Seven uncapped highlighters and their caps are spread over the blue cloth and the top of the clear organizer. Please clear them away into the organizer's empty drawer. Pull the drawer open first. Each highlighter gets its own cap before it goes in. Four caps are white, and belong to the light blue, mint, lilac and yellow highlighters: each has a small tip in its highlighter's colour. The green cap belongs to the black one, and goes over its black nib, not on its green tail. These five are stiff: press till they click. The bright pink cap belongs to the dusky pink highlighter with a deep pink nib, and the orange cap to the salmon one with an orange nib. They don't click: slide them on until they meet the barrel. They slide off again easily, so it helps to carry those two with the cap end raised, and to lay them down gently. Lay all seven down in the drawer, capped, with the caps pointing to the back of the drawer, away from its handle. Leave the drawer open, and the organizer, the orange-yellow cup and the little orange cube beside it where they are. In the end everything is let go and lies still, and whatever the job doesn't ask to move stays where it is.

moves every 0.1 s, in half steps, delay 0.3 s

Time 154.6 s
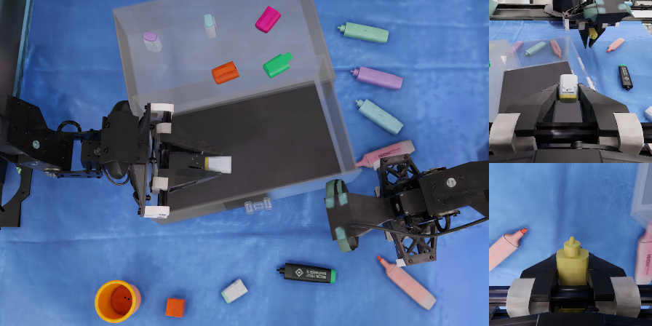C576 R549694274498600500483500599015 L485666288596527500500500400021

R513508498
R508504502501500497504
R504502499
hold
hold
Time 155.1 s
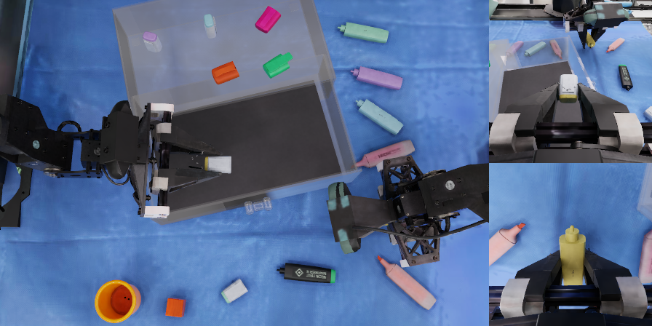C576 R552696274501600500483500599016 L485666288596527500500500400021

hold
hold
R500500500500500500507
R498500501500500500507
hold
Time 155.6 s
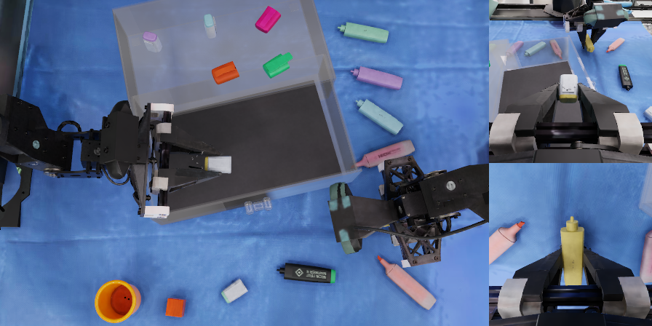C576 R552696274502600500483500599018 L485666288596527500500500400021

hold
hold
hold
R500500500500500500518
R500500500500500500518
